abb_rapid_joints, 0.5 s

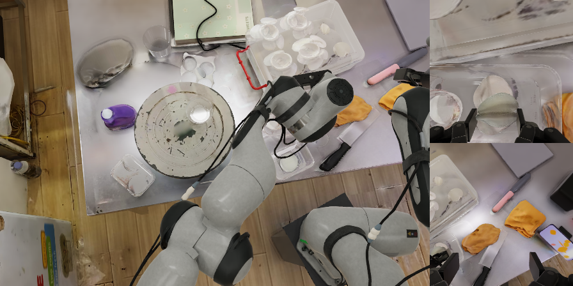R joints -31 -49 -21 -153 -18 124 4, 234 -624 351, 24 -24 -94, -71 -71 0, 89. L joints -59 68 -16 -46 26 117 -59, 360 -437 50, 17 -4 -98, -29 -96 -1, 56. Camera 143 -4 1302, 20 -11 -97, -47 -88 0
T_ROB_R: MoveAbsJ [-31.3,-49.4,-20.8,-153.3,-17.6,124.5,4.5], vmax, fine, tool0;
T_ROB_R: g_MoveTo 89.1;
T_ROB_L: MoveAbsJ [-58.8,68.2,-16.4,-45.8,26.1,116.9,-58.7], vmax, fine, tool0;
T_ROB_L: g_MoveTo 55.6;

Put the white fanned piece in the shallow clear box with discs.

T_ROB_R: g_MoveTo 89.6;
T_ROB_L: MoveAbsJ [-59.0,71.0,-16.1,-43.3,26.0,117.8,-58.2], vmax, fine, tool0;
T_ROB_L: g_MoveTo 54.2;
